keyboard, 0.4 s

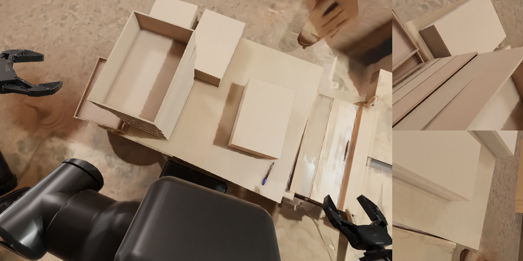R 478 631 -85, 0 57 82, 100 2 -1, 103. L -448 540 305, 54 68 49, 60 9 -79, 103. Camera 951, 0 98 19, 100 0 0

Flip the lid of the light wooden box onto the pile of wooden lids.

L> a38 f135 s92 k8 e10 j28
